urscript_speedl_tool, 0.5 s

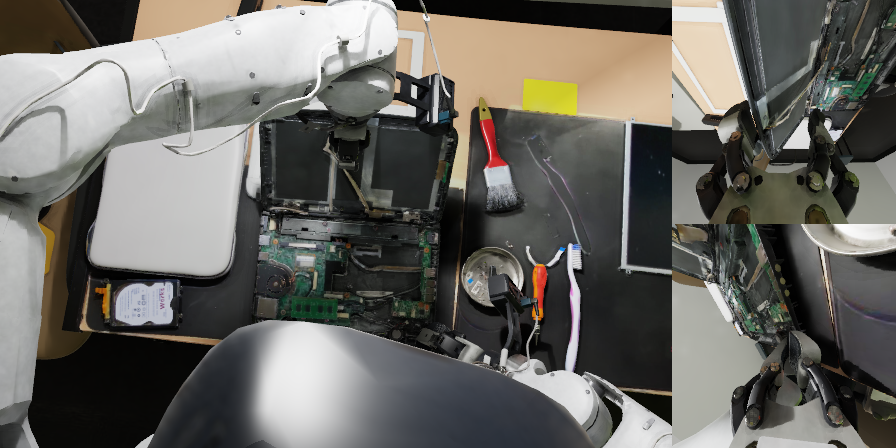R 127 1003 45, -64 64 43, 54 76 -35, 0. L 18 858 300, 0 100 0, -6 0 -100, 70. Camera 1024, 0 98 21, 100 0 0

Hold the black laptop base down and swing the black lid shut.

speedl(in_tool([0.000, 0.000, 0.000, 0.00, 0.00, 0.00]), a=5) # right
rq_move(255) # right
speedl(in_tool([-0.003, 0.127, -0.065, 0.00, 0.00, -0.01]), a=5) # left
rq_move(106) # left
